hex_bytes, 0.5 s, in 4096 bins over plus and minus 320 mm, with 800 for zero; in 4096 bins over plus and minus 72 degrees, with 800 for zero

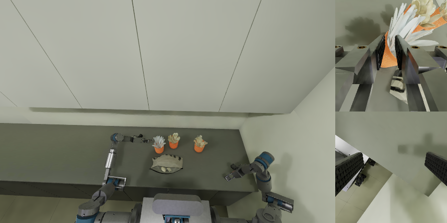R 437 1075 362, -3 97 23, 83 -10 54, 92. L -153 1146 676, 72 63 28, 66 -52 -54, 16. Camera 1283, -1 74 67, 100 1 0

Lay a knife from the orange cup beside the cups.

8008008008008008000377FD7FD81F800800800D46
